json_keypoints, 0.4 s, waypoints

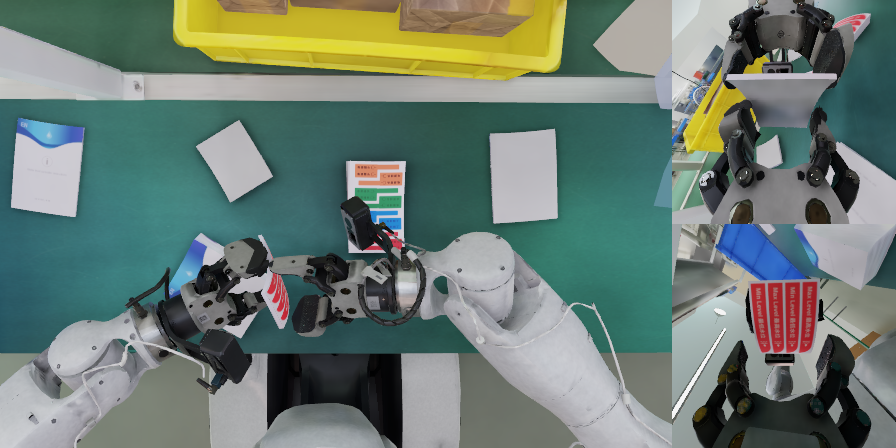R 270 65 170, -9 97 -22, -78 -20 -59, 99. L 289 85 137, 42 -88 -22, -77 -22 -60, 74. Camera 452 1 876, -13 0 -99, 0 -100 0
{"right": {"points": [280.5, -51.2, 196.3, 316.6, 77.5, 205.3, 223.5, 53.2, 134.7]}, "left": {"points": [238.0, 190.9, 162.9, 252.5, 74.9, 108.7, 324.8, 95.7, 164.6]}}

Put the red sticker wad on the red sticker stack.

{"right": {"points": [278.4, -47.6, 195.7, 294.4, 76.3, 190.5, 239.7, 61.8, 149.1]}, "left": {"points": [238.0, 190.9, 162.9, 261.9, 77.6, 116.0, 315.5, 93.0, 157.4]}}
